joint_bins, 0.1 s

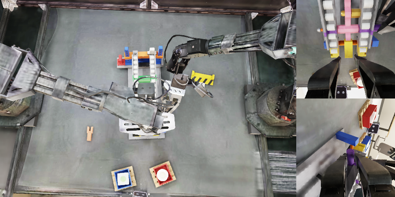R joints -20 21 25 60 70 126, -47 -71 67, -80 18 -58, -59 -4 80, 12. L joints -12 31 -17 3 79 -110, -103 -9 104, 4 2 -100, 10 -100 -2, 23. Camera -209 -11 784, 29 0 -96, 3 -100 1

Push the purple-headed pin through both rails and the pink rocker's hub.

128 128 128 128 128 128 0 128 128 128 128 128 128 83
